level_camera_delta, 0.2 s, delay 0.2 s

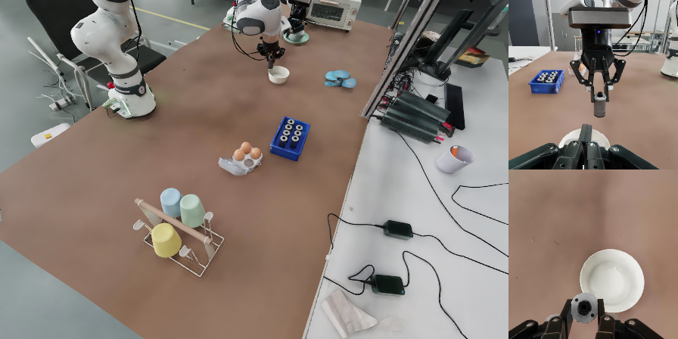R 124 626 1140, 14 87 48, 96 -1 -28, 30. L 216 571 1300, -40 29 -87, -91 -1 41, 0. Camera 769, 5 82 58, 100 -6 0

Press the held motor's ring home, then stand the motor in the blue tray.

R552508536500501501470 L476492413479506510501
